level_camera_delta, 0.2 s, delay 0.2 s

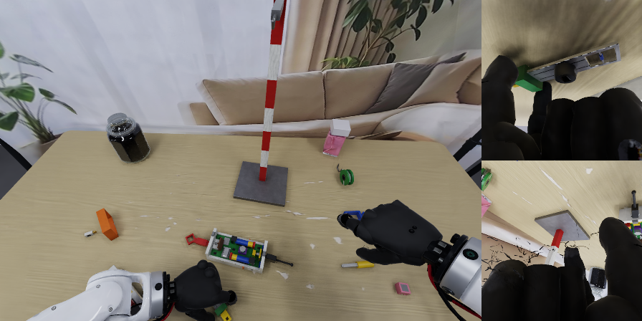R 226 425 182, -41 91 9, 24 20 -95, 36, tips 6 -125 205, 16 -163 197, -4 -128 129, 4 -129 100, 23 -132 101. L -57 608 93, 34 84 -42, 77 0 64, 33, tips -19 138 196, -6 175 189, -21 139 96, -6 135 87, 10 128 81. Camera 621, -1 74 68, 100 1 0

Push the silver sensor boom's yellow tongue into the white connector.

R500500500500500500504t501499500i500500500 L500501500500500500497t500500500i500500500
